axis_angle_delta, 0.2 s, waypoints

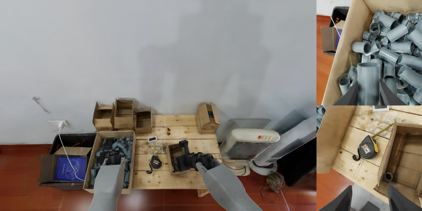R 428 -50 228, 31 49 -82, 40 -85 -35, 46. L 471 349 182, 41 45 -80, 28 -89 -36, 26. Base. Camera 159 60 1084, 60 -1 -80, 0 -100 1

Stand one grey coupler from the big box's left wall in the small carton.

right position: -0.3 1.7 0.0; rotation: 0.66 0.22 0.72 7.3; gripper: 4.6
left position: -1.2 -4.4 0.1; rotation: -0.10 -0.36 -0.93 11.7; gripper: 1.9
base: 0.0 0.0 0.0
